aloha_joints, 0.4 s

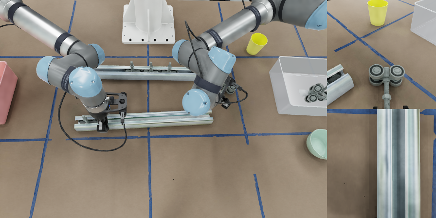R joints 40 -51 78 -79 116 -31, 538 -175 24, 0 0 -100, 100 3 0, 54. L joints -40 -142 -71 -46 -119 187, 450 277 78, -48 50 -72, 69 72 4, 39. Camera 853 -6 814, -42 7 -91, 5 100 5
[-0.704, -2.485, -1.245, -0.798, -2.074, 3.269, 0.44, 0.692, -0.882, 1.357, -1.373, 2.025, -0.536, 0.62]

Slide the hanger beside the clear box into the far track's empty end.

[-0.696, -2.488, -1.209, -0.809, -2.084, 3.322, 0.44, 0.692, -0.882, 1.357, -1.373, 2.025, -0.536, 0.16]
